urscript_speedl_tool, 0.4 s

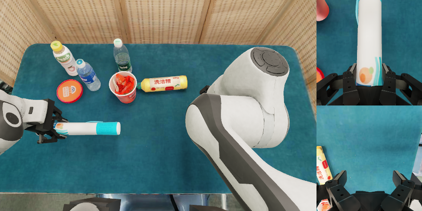R 130 621 201, -18 98 0, -2 0 -100, 85. L -346 721 193, 31 95 1, 1 0 -100, 44. Camera 861, 0 93 37, 100 0 0

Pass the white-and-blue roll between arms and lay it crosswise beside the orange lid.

speedl(in_tool([0.001, 0.002, -0.002, 0.00, 0.01, 0.00]), a=5) # right
rq_move(0) # right
speedl(in_tool([-0.116, 0.003, 0.010, 0.00, 0.00, 0.00]), a=5) # left
rq_move(241) # left
